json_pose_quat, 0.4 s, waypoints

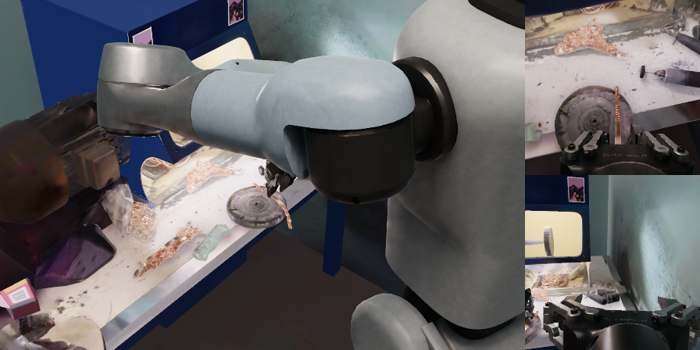R 426 -222 170, 96 12 -27, 13 -99 0, 104. L 489 -11 36, 41 4 -91, 9 -100 0, 29. Camera -420 566 877, 69 -41 -60, -52 -86 0
{"right": {"position": [0.426, -0.222, 0.170], "rotation": [0.036, -0.795, -0.052, -0.604], "gripper": 0.104}, "left": {"position": [0.489, -0.011, 0.036], "rotation": [0.009, -0.977, -0.046, -0.209], "gripper": 0.029}}

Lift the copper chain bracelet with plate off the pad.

{"left": {"position": [0.490, -0.008, 0.026], "rotation": [0.011, -0.977, -0.050, -0.207], "gripper": 0.024}}
